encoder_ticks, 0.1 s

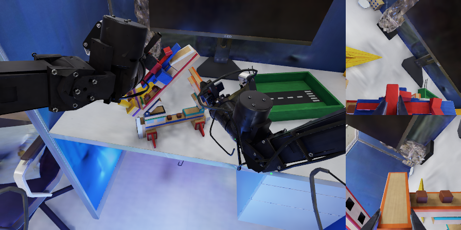R joints 30 95 34 62 10 63, 405 -88 180, 93 37 -4, 14 -43 -89, 31. L joints -43 84 64 -3 -38 -63, 386 75 270, 94 -9 -34, 20 -66 73, 11. Camera -57 8 536, 71 -2 -71, 0 -100 3
2384,3134,2432,2754,2159,2762,31,1554,2999,2780,2013,1615,1332,11

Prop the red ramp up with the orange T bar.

2346,3134,2415,2787,2116,2874,0,1554,2999,2780,2013,1615,1332,0
